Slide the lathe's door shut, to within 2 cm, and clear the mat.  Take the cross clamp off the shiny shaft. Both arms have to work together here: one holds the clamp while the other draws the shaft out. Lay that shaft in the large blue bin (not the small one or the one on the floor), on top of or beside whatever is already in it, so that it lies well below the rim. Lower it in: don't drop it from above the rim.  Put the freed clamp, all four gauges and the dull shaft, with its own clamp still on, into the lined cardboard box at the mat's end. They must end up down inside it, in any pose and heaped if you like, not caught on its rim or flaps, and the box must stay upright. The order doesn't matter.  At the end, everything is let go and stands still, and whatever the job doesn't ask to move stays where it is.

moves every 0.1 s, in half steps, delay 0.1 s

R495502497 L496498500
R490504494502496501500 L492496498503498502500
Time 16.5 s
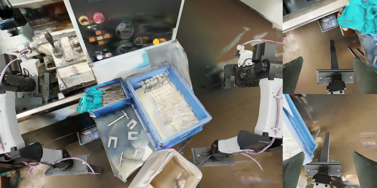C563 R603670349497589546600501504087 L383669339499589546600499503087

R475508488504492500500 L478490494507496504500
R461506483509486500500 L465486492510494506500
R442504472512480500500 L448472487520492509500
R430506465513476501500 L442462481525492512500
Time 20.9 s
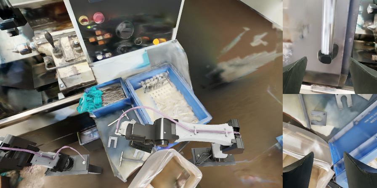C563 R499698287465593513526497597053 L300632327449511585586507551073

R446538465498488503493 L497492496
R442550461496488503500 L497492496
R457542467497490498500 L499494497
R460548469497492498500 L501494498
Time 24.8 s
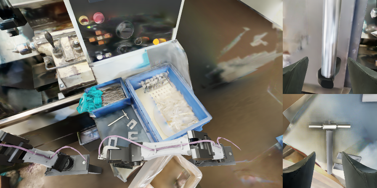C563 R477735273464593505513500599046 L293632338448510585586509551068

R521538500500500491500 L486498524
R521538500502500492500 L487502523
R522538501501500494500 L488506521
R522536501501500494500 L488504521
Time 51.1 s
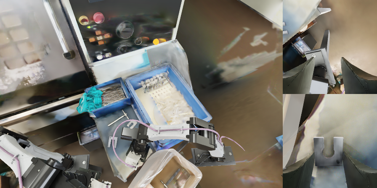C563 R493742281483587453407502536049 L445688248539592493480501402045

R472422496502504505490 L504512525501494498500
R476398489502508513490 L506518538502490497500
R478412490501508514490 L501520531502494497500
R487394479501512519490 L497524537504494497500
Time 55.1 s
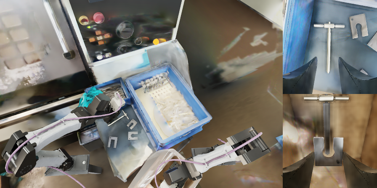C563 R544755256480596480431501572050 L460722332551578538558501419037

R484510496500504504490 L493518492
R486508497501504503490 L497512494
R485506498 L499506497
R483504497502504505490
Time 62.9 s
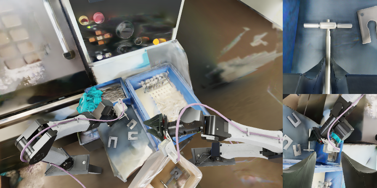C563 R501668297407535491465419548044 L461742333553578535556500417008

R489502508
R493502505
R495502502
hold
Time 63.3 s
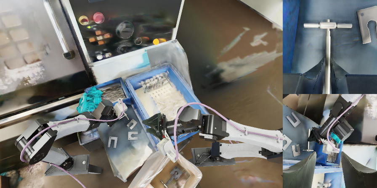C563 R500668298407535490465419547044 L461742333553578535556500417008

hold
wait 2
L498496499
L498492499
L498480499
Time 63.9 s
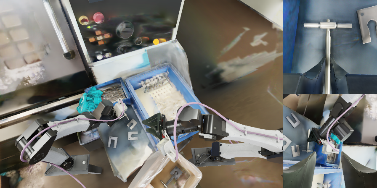C563 R500668298407535490465419547044 L461742333552578535556500417008

L502468501
L506446506
L513426514507500495492
L518402517510502487492
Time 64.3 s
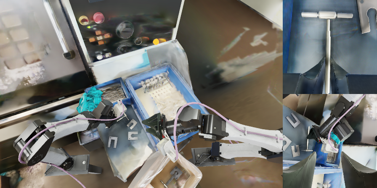C563 R500668298407535490465419547044 L457742329547583529556497417009

L530374524514504478492
L541358525513512464492
L547354519512520454492
L546354496505528450492
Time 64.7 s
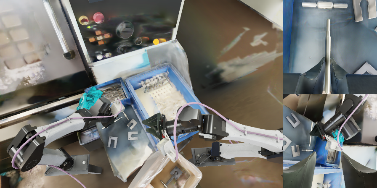C563 R500668298407535490465419547044 L455734327547584525556493417009

L547350478501534450492
L553334463498538446492
L552358481506530453492
L552354472506532453492
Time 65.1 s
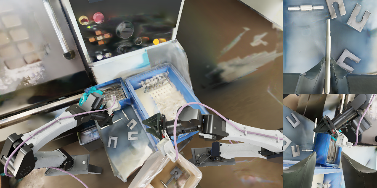C563 R500668298407535490465419547044 L456721320561578510544477413009

L547348457502532455492
L547330444500536452492
L546352466508528454492
L548352460506530453492
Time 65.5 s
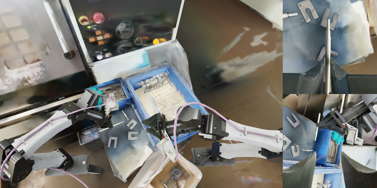C563 R500668298407535490465419547044 L460707312571570496531464412009

L546352443499534456492
L560340437497536452492
L556366458504528456492
L558374454498528458492
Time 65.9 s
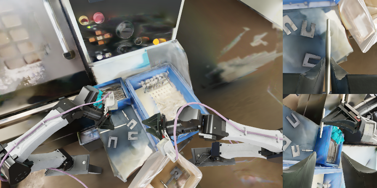C563 R500668298407535490465419547044 L465693305579559483514455412009

L559390460495522463492
L568388460496522466492
L556406474498516471492
L542422482501510478492
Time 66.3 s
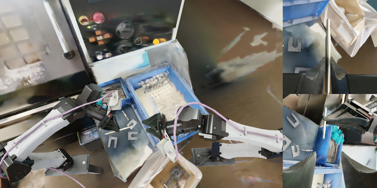C563 R500668298407535490465419547044 L473684300583550473501451413009

L531434490502506480492
L524436490505506482492
L519438495508506482492
L517440494508506482492
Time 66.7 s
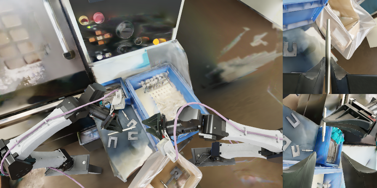C563 R500668298407535490465419547044 L476682300583548471500448414009

L516442493508506482492
L516444493508506482492
L513444493508506482492
L508452493506506485492
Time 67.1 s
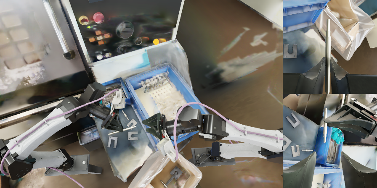C563 R500668298407535490465419547044 L477680300584546471498449414009

L504466493506504490492
L501480494504502493492
L500488496
L497492498
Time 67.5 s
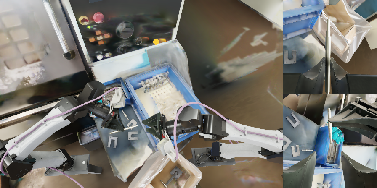C563 R500668298407535490465419547044 L478675299585543470494451413009

L497494498
hold
hold
hold
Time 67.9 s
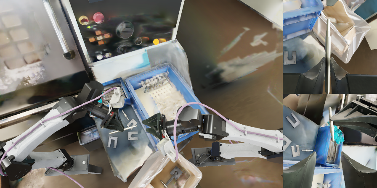C563 R500668298407535490465419547044 L478674299586542470493452413009

hold
R495502502
R489504503
R473512508
R461516513
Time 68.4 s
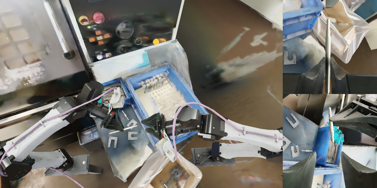C563 R498668298407534490465419547044 L478674299586542470493452413009

R457520515
R462520515
R474512510
R481504505
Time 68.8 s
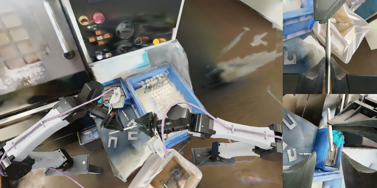C563 R491672300407535490465419547044 L478674299586542470493452413009

R490498501
R496496500
hold
hold
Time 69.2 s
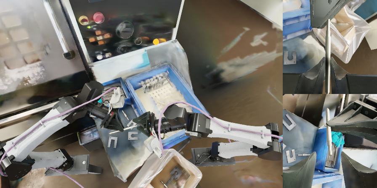C563 R490672301407535490465419547044 L478674299586542470493452413009

R498498499500500500460
R498498499500500500460
R500498500500500500476
hold
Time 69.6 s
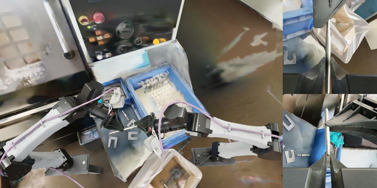C563 R490672301407535491465419547005 L478674299586542470493452413009

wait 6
L499502502
L497504501
L489506499
L483510497
L472514496
L464518494
R503504499 L464520494
R506502497 L465522492
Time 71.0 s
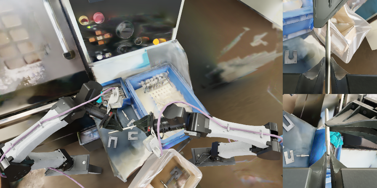C563 R488672301407534490465419547005 L476674299586542471493453412008

R510502499 L464522491
R510500499 L460524489
R513498501 L457526490
R516498500 L462526490495500504492
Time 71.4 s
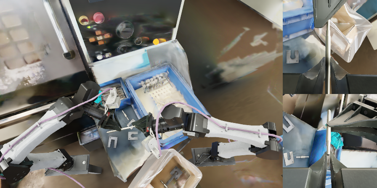C563 R487672301407534490465419546005 L475674299587541471492455411009

R519496504 L460528489493500505492
R520494505 L458532488493500505492
R520494505 L458532488492498507492
R522492506 L463532488492498507492
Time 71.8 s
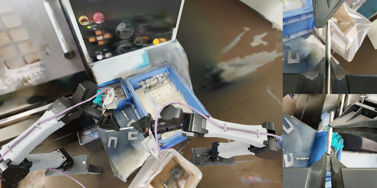C563 R486673300407534488464419546005 L473674299587539471490456411009

R523490508 L465530489491496509492
R525490509 L466532490490496510492
R524490511 L468532491490496510492
R519486511501504503500 L480528495494498506492
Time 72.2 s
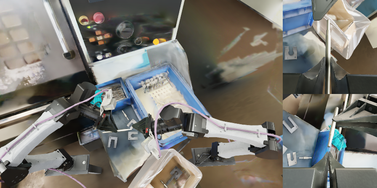C563 R488673300408536488463420547000 L470675298586541470492453412009

R510492506 L494522499
R507500504 L498518499
R500500500 L500500500500500500492
R500500500 L500500500
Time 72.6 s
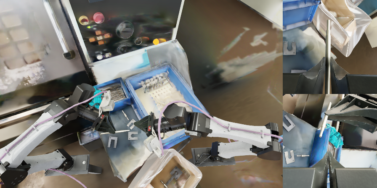C563 R489671301407535490465419547000 L468678297586542470493452412009

hold
R497496501
R497496501
R497496501
R497496501499502502500 L497500498
R496498503 L491502495
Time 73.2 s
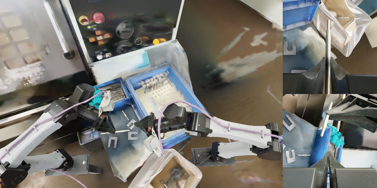C563 R489672301407535490464419547000 L468678297586542471493452412009

R493502505495508502514 L478506490
R490506506493512501506 L468510484
R486514508489518499500 L454516476496500500492
R482522511484524496500 L447522472494498499492
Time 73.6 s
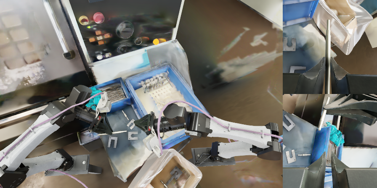C563 R489671302406534493467420550005 L464680296586543472496452413009

R478532511480530495505 L445534471487492499492
R476534514475534495505 L447544472481488501492
R474536518472540496506 L458550477471482502492
R473536519471544495500 L470552481466480504492
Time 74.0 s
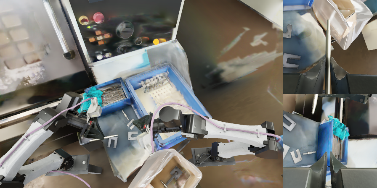C563 R487675304407537503473426562005 L454686292587543476503446416009

R473532519470546497500 L479548484461478504492
R475528520469548499500 L481546485459474504492
R478528520469550499505 L485538485461476504492
R479530518469550499505 L487530486463480505492
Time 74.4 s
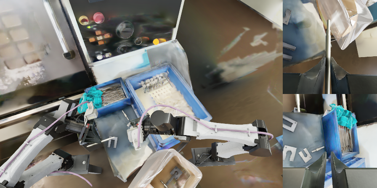C563 R483680307410541518487437577009 L449696290589541481515435426009

R481532517469550499505 L492518489470486504492
R481532517468548500500 L497510494478490502492
R482532515468548500500 L500502496486494501492
R481530514468548500500 L500498496489498499492
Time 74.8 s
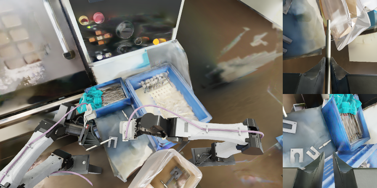C563 R481684310418547532505450587014 L448700289589542484522427435009

R479532513468548500500 L502498497489498499492
R479534513469548503500 L502498497491500500492
R480540516469548503506 L503498495491500500492
R480546519469548503506 L502498497492500498492
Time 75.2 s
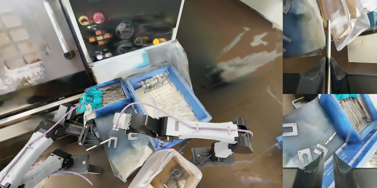C563 R479689312428554543526464590016 L447700289590541484522427436009

R481552526469548501506 L502498497494500499492
R482558531469548501500
R483564539469550501500
R485570544469550501500
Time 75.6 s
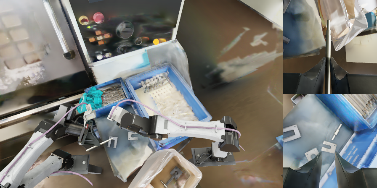C563 R476697315439563548545478586023 L448699289590540483522425438009

R485576547470548500505
R485582547469548499505
R488560534479534500500
R488558530481530501500
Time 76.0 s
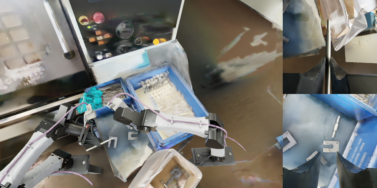C563 R475708323454572551565489575027 L448700289590540483522424438009

R490554526482526499500
R489558528482524499500
R491554520485518498500
R492548514488514498500
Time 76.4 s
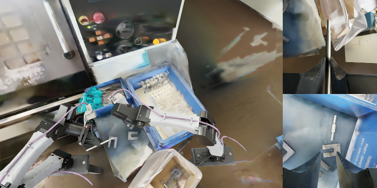C563 R474714328461577551575495566027 L448700289590540483522424438009

R491540511489510499500
R491538511489510499500
R496540511490508497500
R494538510491508495500
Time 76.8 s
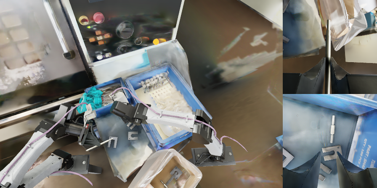C563 R474718330464579550579498561027 L448700289590540483522424438009

R494534506493504496500
R494534506495504497505
R496534507495504497505
R495534509495504497500
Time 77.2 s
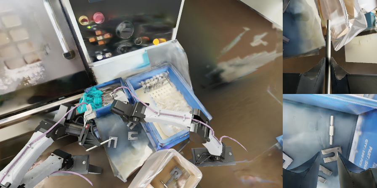C563 R473720331467581549582499558030 L448700289590540483522424438009

R494532506495502497500
R496526503
R496522500
R496520500
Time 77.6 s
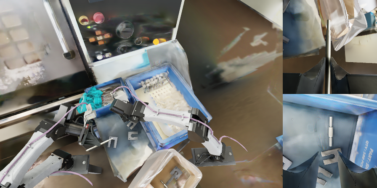C563 R473722332467581548583500556032 L448700289590540483522424438009

R496520500
R497520501
R500520500
R500512500
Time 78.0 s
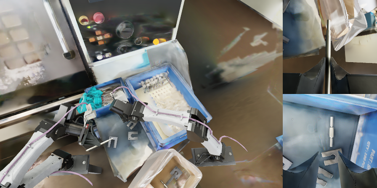C563 R473723332468582548582499557032 L448700289590540483522424438009

R500504500
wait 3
R501508503
R501516503
R502540505
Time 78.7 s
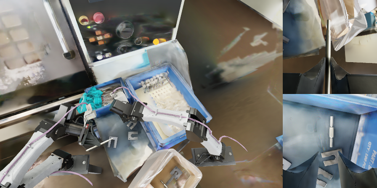C563 R473724332468582547582500557032 L448700289590540483522424438009

R509564505499502497500
R518564501498502492500
R520568497497502489500
R514558499498500495500
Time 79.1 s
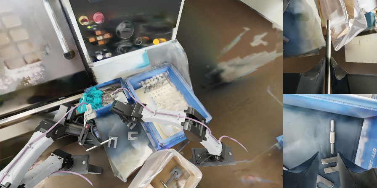C563 R472730334467581548583501556032 L448700289590540483522424438009

R514556499
R518552496498500492500
R518546496498500492500
R514542496498500495500
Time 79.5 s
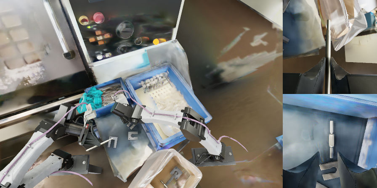C563 R472735334467581548583501556032 L448700289590540483522424438009

R514538496
R515538494498500495500
R515536494498500492500
R516536495498500492500
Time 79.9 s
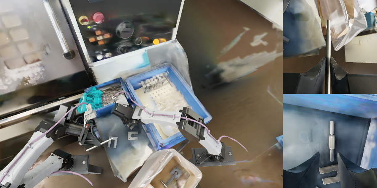C563 R472738334467581548583501556032 L448700289590540483522424438009

R515536494
R514526496
R514522496
R514522496
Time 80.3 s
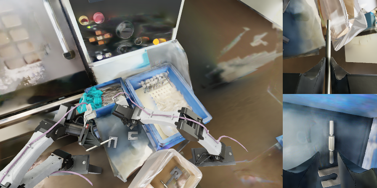C563 R472741334467582548583500556032 L448700289590540483522424438009

R514522496
R514520496
R514520496
R512516495499500497468
R511512497499500497468
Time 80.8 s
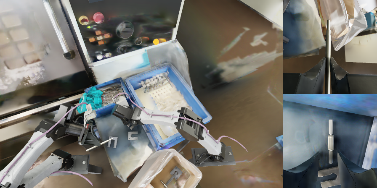C563 R472742334468582548583500556023 L448700289590540483522424438009

R500500500500500500486
R500500500500500500494
R500500500500500500494
R500500500500500500494
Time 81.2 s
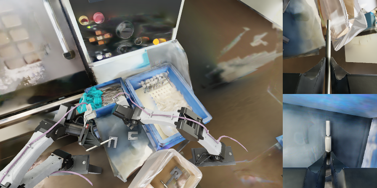C563 R472742335468581549583500555007 L448700289590540483522424438009

R500496500
R497492501
R495478502
R492466502
R491444500
R490422497503500506494
R493408487511502513494
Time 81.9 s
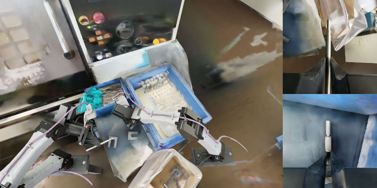C563 R474740334471583548583497555007 L448700289590540483522424438009

R494392478521502521494
R502378467533506527494
R504374452541508532494
R517394436543510529494 L502504501
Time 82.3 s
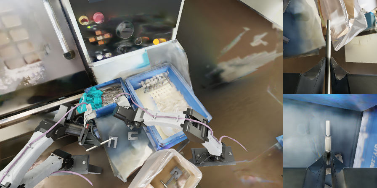C563 R475733331466577554583498555007 L448700289590540483522424438009

R529416432543512526494 L503508502497500501492
R533434445537514520494 L503508502
R532440447536516522494 L508518507495498502492
R531442444538518526494 L512526511495496502492
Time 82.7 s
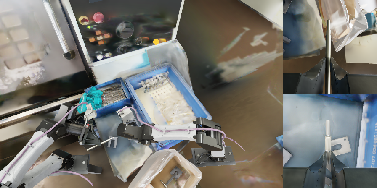C563 R477727318459562567584496554007 L448701290590540484522425438009

R528444449533516523494 L510526506492496502492
R524446454531516522494 L516538512486494504492
R517446461531518527494 L523552520485492506492
R515448474526516524494 L529558521480492507492
